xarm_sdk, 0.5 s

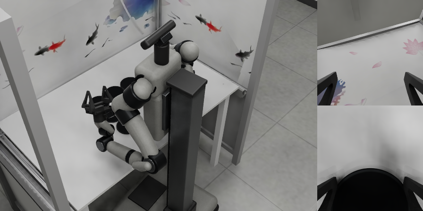R 201 -427 16, 27 -31 -91, -76 -65 0, 90. L 255 162 359, 37 -35 86, -9 -93 -34, 89. Base. Camera -711 1005 1573, 42 -55 -72, -80 -60 0
right.set_servo_cartesian([200.6, -426.7, 16.2, -180.0, -24.4, -49.4])
right.set_gripper_position(847)
left.set_servo_cartesian([254.9, 162.5, 359.5, -21.8, -22.0, -177.3])
left.set_gripper_position(844)
base.move(0.0, 0.0, 0.0)

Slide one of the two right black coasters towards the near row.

right.set_servo_cartesian([194.2, -424.4, 22.3, -179.8, -22.5, -50.7])
right.set_gripper_position(842)
left.set_gripper_position(842)
base.move(-0.3, -0.2, 0.0)
